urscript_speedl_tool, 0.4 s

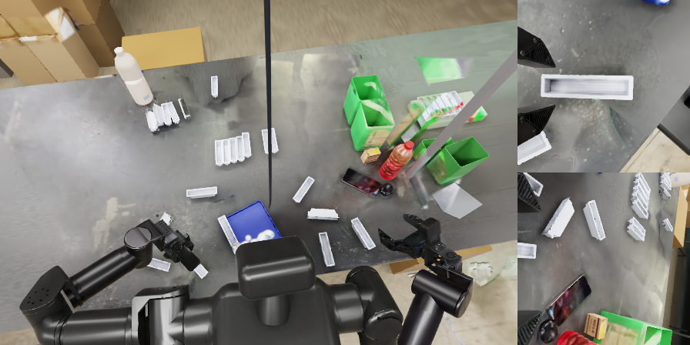R 438 1032 337, -36 58 73, 89 -3 46, 103. L -317 1182 263, 0 100 0, -69 0 -72, 45. Camera 1268, -2 89 46, 100 2 0

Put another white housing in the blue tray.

speedl(in_tool([0.000, 0.000, 0.000, 0.00, 0.00, 0.00]), a=5) # right
rq_move(0) # right
speedl(in_tool([-0.002, -0.001, 0.077, 0.00, 0.00, 0.02]), a=5) # left
rq_move(141) # left
